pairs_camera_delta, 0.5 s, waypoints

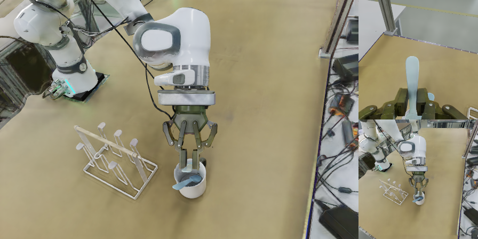R 26 108 634, -1 100 9, -99 -3 15, 13. Camera 750, -12 -65 -75

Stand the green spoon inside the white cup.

position x=-4 y=+10 z=-2 rotation rx=-0.6 ry=+2.6 rz=+1.1 grip=-13
